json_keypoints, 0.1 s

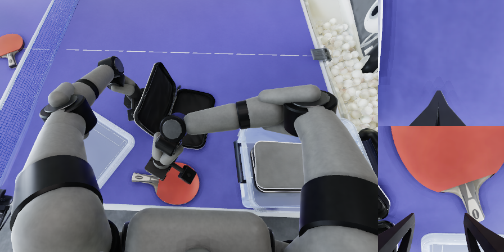R 212 113 98, 6 13 -99, -89 45 1, 54. L 469 219 36, -5 -23 -97, -10 97 -23, 0. Camera 49 12 775, 42 2 -91, 4 -100 0
{"right": {"points": [205.4, 97.8, 216.8, 245.1, 96.6, 97.7, 179.1, 130.3, 98.4]}, "left": {"points": [475.2, 247.3, 152.2, 468.1, 228.9, 33.4, 470.0, 209.6, 37.9]}}

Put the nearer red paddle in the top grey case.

{"right": {"points": [195.5, 120.6, 210.8, 235.1, 128.0, 91.8, 165.0, 153.2, 93.4]}, "left": {"points": [475.0, 247.4, 152.0, 467.9, 229.0, 33.2, 469.8, 209.6, 37.8]}}
